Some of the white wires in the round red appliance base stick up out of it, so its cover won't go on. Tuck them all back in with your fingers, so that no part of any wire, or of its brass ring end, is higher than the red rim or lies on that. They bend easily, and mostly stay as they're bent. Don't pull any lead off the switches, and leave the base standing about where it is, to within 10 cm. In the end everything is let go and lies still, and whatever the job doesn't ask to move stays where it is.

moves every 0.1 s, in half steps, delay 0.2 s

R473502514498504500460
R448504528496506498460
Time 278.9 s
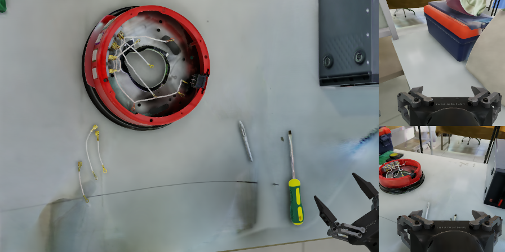C616 R663686219468556576593502537102e639656087 L405686219542559569587497450102e431638098

R448498526498502500460
R448496526498504500460
R442502531496508498460e490506501
R425498536498506498460e492506503
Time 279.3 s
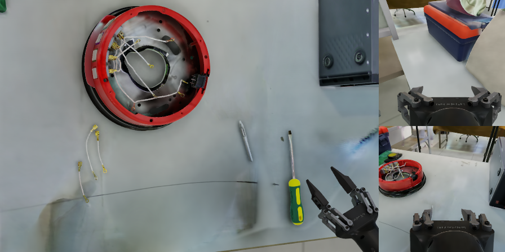C616 R656687223472559576594502533056e637657088 L405686219542559569587497450102e431638098

R424498534498504498466
R426498534496504500479
R426504530494504498493e629392488
R423516522490502497500e620408517
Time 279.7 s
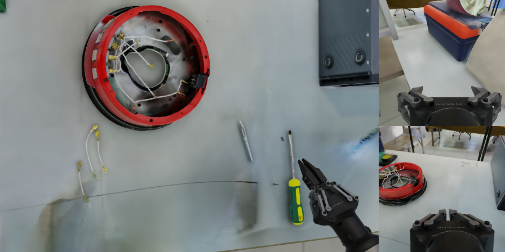C616 R644687231477560577596502526004e639656088 L405686219542559569587497450102e431638098

R418510524494502498500
R426506528496504498500
R424502532494504500500e578474578
R424502534494504498500e575484595
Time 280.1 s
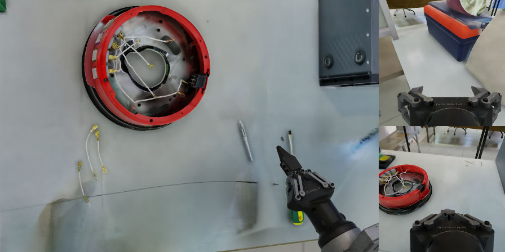C616 R630688238483563575598502520000e662641094 L405686219542559569587497450102e431638098

R426500534496502496500
R422498534498502498500
R425498536498504500500
R425498536496506500500e513534611
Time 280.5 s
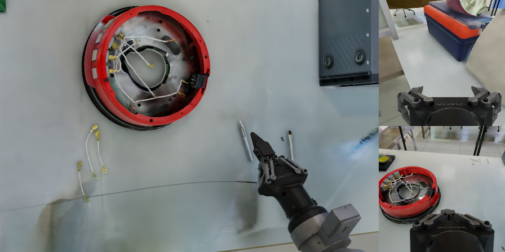C616 R618690244487567574599502515000e672641110 L405686219542559569587497450102e431638098

R429498536496506498500e501538614
R431498539498504498500
R429502538498504500500
R429502538496506500500e458550602
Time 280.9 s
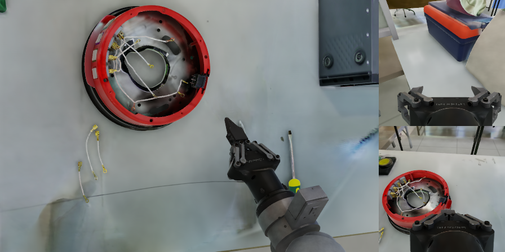C616 R605690250492569572600501510000e672649131 L405686219542559569587497450102e431638098

R429502538496506500500e450546602
R429498540498506500500
R431504537496508500500
R429504536494508500500e431534590
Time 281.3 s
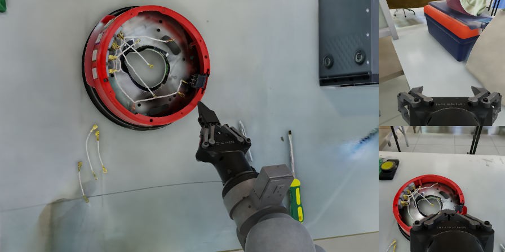C616 R590690258497571570600500504000e661661152 L405686219542559569587497450102e431638098

R431504535494508500500e439516593
R439510537496508498500
R446520530496506498500
R458522523496506498500e472492556
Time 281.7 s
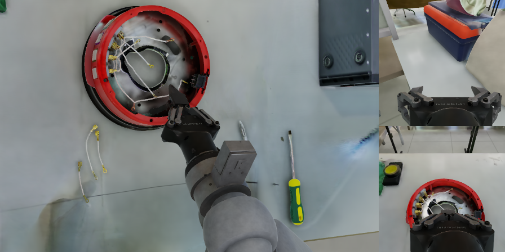C616 R579691264501573568600500498000e650666166 L405686219542559569587497450102e431638098

R473514516e506470558
R487514513500504496500
R491518511
R490520507
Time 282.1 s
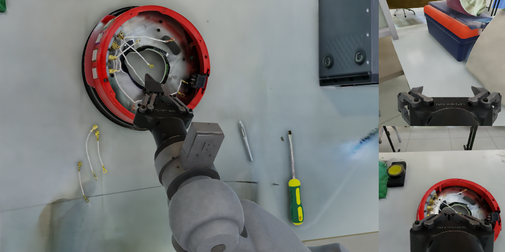C616 R570695268504575566600500494000e644665177 L405686219542559569587497450102e431638098

R490514507498502500500e506478532
R492512505e511472535
R499506510
R496512504498502498500
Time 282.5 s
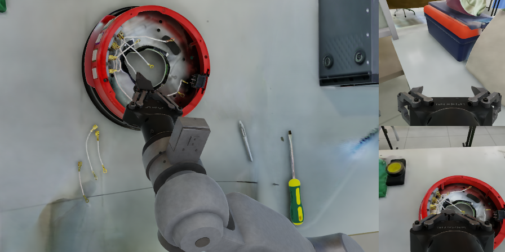C616 R568698270505575566600500493000e645662182 L405686219542559569587497450102e431638098

R494512504e500486522
R492510505e504480526
R498504506
hold
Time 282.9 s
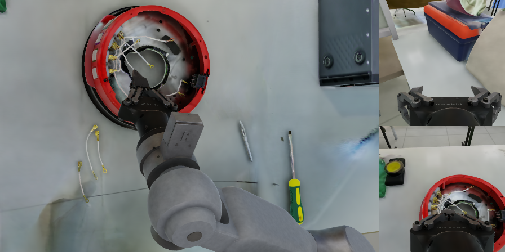C616 R567700270506576565600499492000e645660185 L405686219542559569587497450102e431638098

hold
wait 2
R514516501
R526530502
R534546503
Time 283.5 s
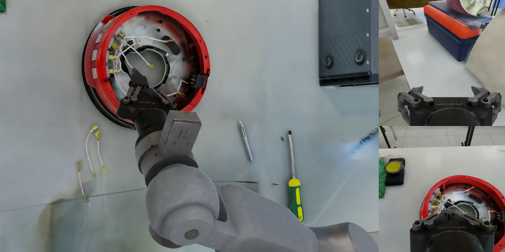C616 R567701271505576565600500493000e646658186 L405686219542559569587497450102e431638098

R526552502
R520554500
R516552499
R510538499
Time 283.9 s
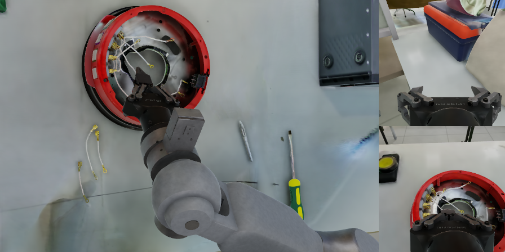C616 R572710272505576565600500492000e650658183 L405686219542559569587497450102e431638098

R508524497
R505478488
R504444476498500500500
R515418465498500502500
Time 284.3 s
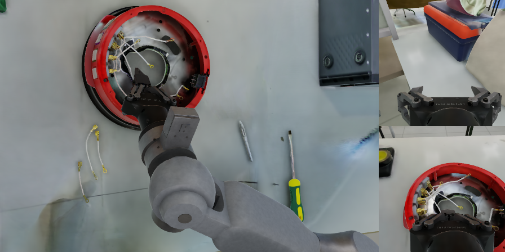C616 R574714271506576565600499492000e651658181 L405686219542559569587497450102e431638098

R533412461
R548436466498500500500
R546462474e553458486
R545476483e551456488
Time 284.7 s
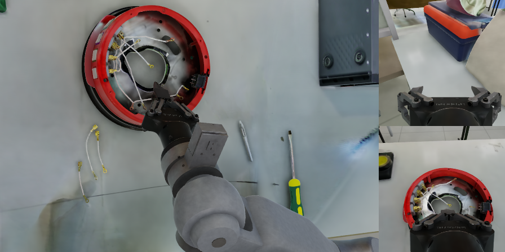C616 R580700263506578562600499491000e657654179 L405686219542559569587497450102e431638098

R537482485
R519490490
R516496501
R515500507e518474505
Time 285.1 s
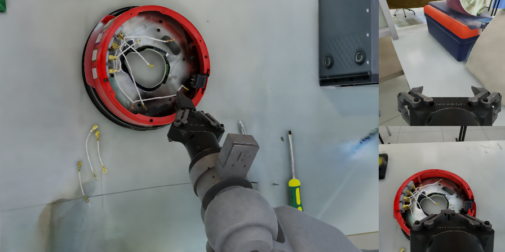C616 R588696261507578562600499491000e665647177 L405686219542559569587497450102e431638098

R519502509e521470506
R519500511498500498500
R515502507
R513498509
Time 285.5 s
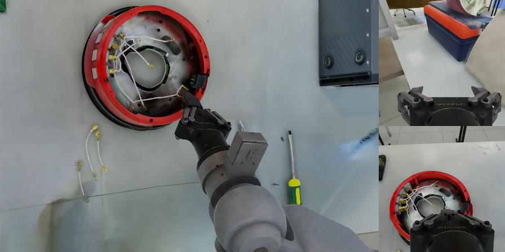C616 R590697262506578562600499491000e668644177 L405686219542559569587497450102e431638098

R513500507
R513500507e514478503
R512500505e514476505
R508498505
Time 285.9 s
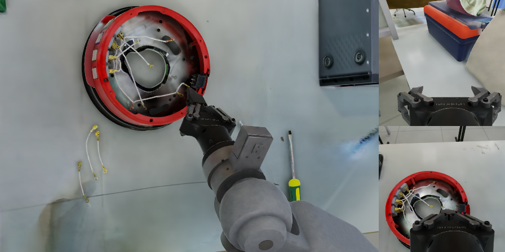C616 R592697263506579561600499491000e669642177 L405686219542559569587497450102e431638098

hold
hold
hold
hold
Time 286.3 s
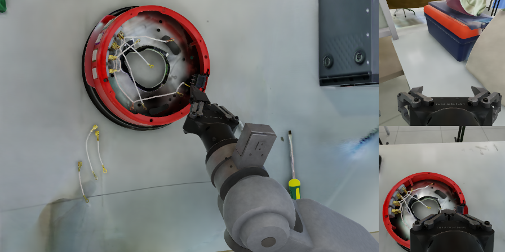C616 R593697264506579561600499491000e670640178 L405686219542559569587497450102e431638098

R492516507502498502500
R483532511
R479542514
R473540520
R476538524
R476540522
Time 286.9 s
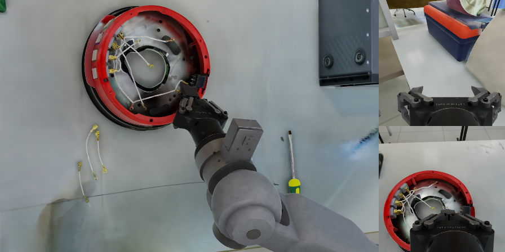C616 R589703267505578562600500492000e667643180 L405686219542559569587497450102e431638098

R475542516
R475544514
R479544510
R482544505
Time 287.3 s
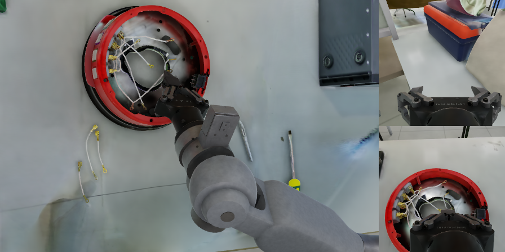C616 R584710271505578562600500492000e662647183 L405686219542559569587497450102e431638098

R488532501
R494522498
R496480498
R498450496
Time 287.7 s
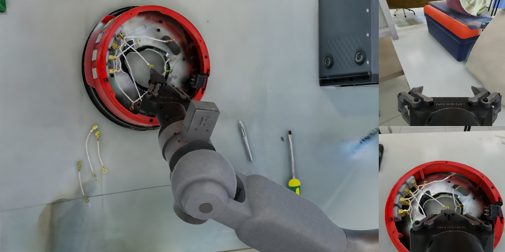C616 R581716272505578562600500492000e659649185 L405686219542559569587497450102e431638098

R489418509
R489408519
R483434537504498500500
R480466548506496500500
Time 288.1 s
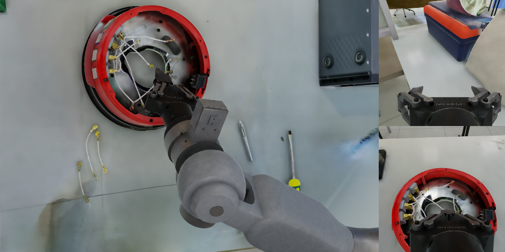C616 R581707272506579561600499491000e658648186 L405686219542559569587497450102e431638098

R485490543
R493490537
R496494520
R499500516e503482516
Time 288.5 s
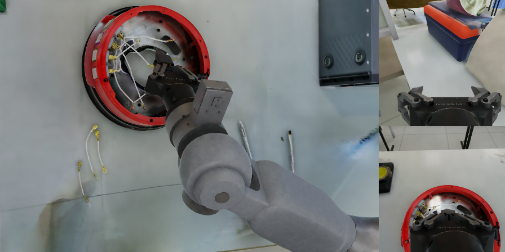C616 R578700281505577563600499493000e655645192 L405686219542559569587497450102e431638098

R499508516e505478516
R506506520
R505508514
R501506510
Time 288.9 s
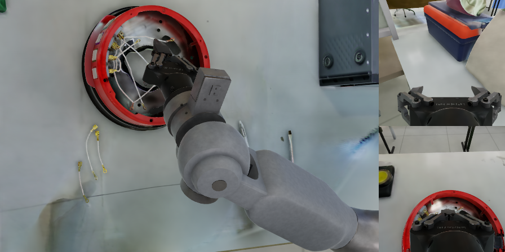C616 R577701284505577563600499493000e655643195 L405686219542559569587497450102e431638098

R499504510
R501504512
R501504512e503486510
R501502508e505484510
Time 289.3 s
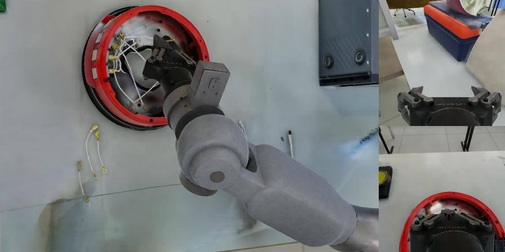C616 R578702286505577563600499493000e654643195 L405686219542559569587497450102e431638098

R502500504
hold
hold
hold
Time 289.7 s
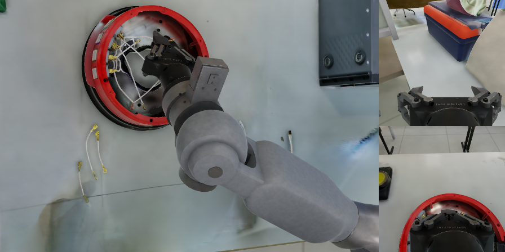C616 R577702287505577563600499493000e654641197 L405686219542559569587497450102e431638098

hold
R508518495
R515536491
R521552484
R519552485
R513538487
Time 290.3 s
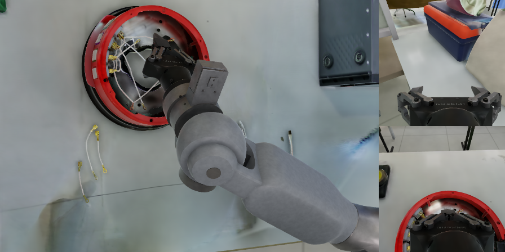C616 R580707286505577564600499493000e656642195 L405686219542559569587497450102e431638098

R509526491
R496482496502490500500
R488448497502482500500
R468432504502474500500
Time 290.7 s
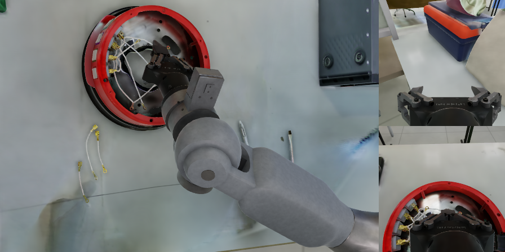C616 R581712284504577563600499496000e658642193 L405686219542559569587497450102e431638098

R451436510500470502500
R445460512500470500500
R447476514502472500500
R472510506500484500500
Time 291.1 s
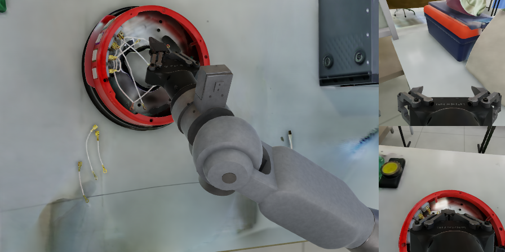C616 R574702285492577563599499513000e660637194 L405686219542559569587497450102e431638098

R502528500e504484506
R515538493e512482499
R523534490
R519532490
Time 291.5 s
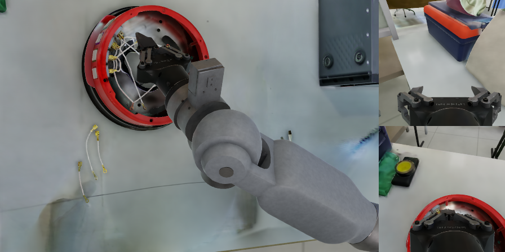C616 R570704286486577562597500522000e660635196 L405686219542559569587497450102e431638098

R515536487
R507528487
R505518492e504490502
R501480492e508478505
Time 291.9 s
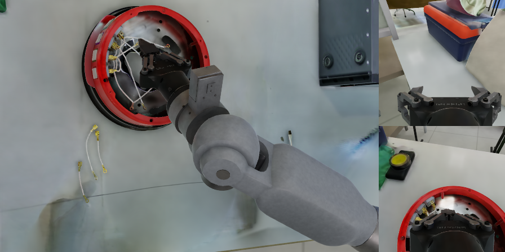C616 R573710284486577562597500522000e662634195 L405686219542559569587497450102e431638098

R501448490
R502426474502496500500
R507424457502492500500
R516448445500490500500
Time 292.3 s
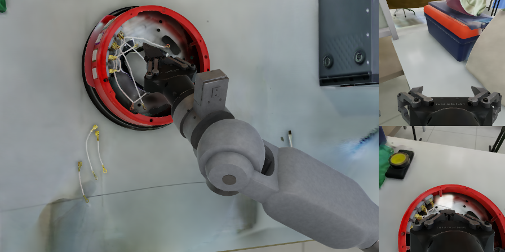C616 R574703281486578562597499522000e665630193 L405686219542559569587497450102e431638098

R516470447500490500500
R516486451500490500500
R511490461500492500500e526468478
R512494467e521470486
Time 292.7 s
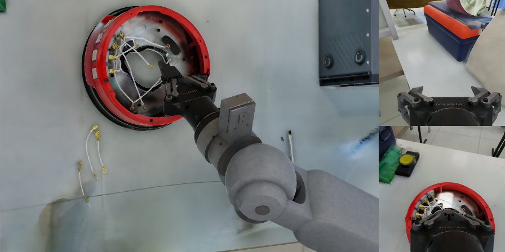C616 R578696272483577561596499528000e672625188 L405686219542559569587497450102e431638098

R508492475500496500500
R504494478498494500500
R505494484
R503494488
